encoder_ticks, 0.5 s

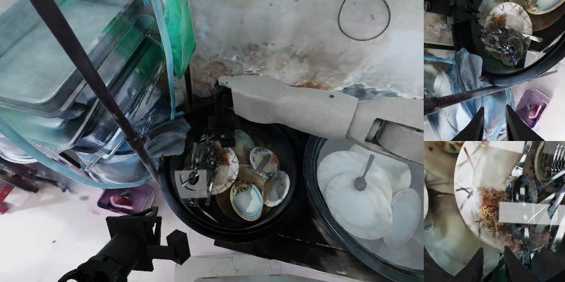R joints -65 -25 91 80 17 37 80, 545 3 851, -20 -1 -98, -6 100 0, 21. L joints -47 20 2 -163 -66 19 67, 251 174 1054, 66 -25 -71, -75 -11 -66, 21. Torso joints -258. Base. Head -3 60. Camera 166 58 1511, 49 -2 -87, -3 -100 0
1303,1768,3081,2956,2242,2466,2960,21,1511,2271,2073,198,1302,2267,2808,21,-258,0,0,2048,2015,2732

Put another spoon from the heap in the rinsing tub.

1303,1851,3089,2870,2261,2512,2939,20,1511,2271,2073,198,1302,2267,2808,22,-258,0,0,2048,2017,2732
